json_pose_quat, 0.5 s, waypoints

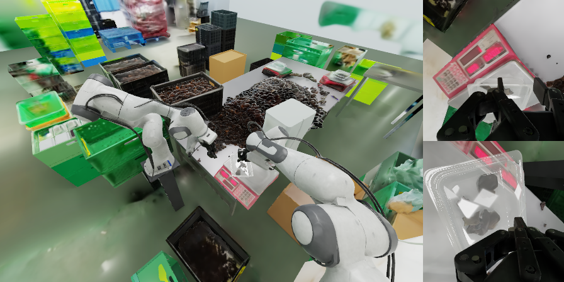R 348 98 188, -31 40 -86, -55 66 51, 0. L 234 197 242, 31 -22 -92, 59 81 0, 47. Camera -131 -254 994, 40 54 -74, 80 -60 0
{"right": {"position": [0.348, 0.098, 0.188], "rotation": [0.084, 0.326, -0.908, -0.249], "gripper": 0.000}, "left": {"position": [0.234, 0.197, 0.242], "rotation": [0.184, 0.302, 0.933, -0.060], "gripper": 0.047}}

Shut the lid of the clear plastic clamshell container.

{"right": {"position": [0.349, 0.090, 0.224], "rotation": [0.093, 0.323, -0.908, -0.251]}, "left": {"position": [0.234, 0.196, 0.242], "rotation": [0.186, 0.302, 0.933, -0.062]}}
